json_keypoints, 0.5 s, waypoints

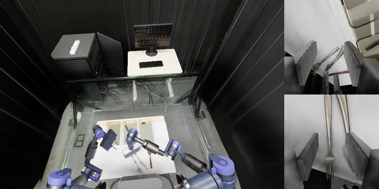R 285 68 89, -6 -2 -100, 43 -90 -1, 32. L 364 222 131, -17 -34 -92, 89 -46 0, 34. Camera -58 -16 1354, 64 -3 -77, -8 -100 -3
{"right": {"points": [292.1, 70.5, 208.7, 273.4, 91.9, 89.3, 295.8, 45.0, 88.6]}, "left": {"points": [384.8, 262.5, 242.2, 387.8, 209.1, 131.5, 340.0, 234.1, 131.3]}}

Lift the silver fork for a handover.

{"right": {"points": [291.6, 78.6, 199.0, 272.0, 99.2, 79.6, 294.8, 52.8, 79.0]}, "left": {"points": [385.0, 262.5, 242.0, 387.1, 209.6, 131.3, 341.1, 233.7, 131.1]}}
